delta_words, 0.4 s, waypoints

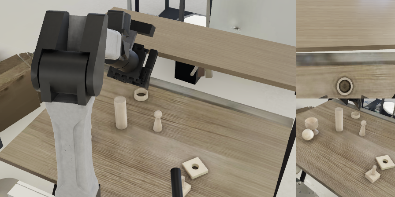R -34 628 806, 33 70 64, 89 -1 -46, 64. Camera 696, 0 65 76, 100 0 0

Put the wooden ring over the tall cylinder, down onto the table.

R right 7 down 11 away 21 tipaway 5 ccw 1 close 1
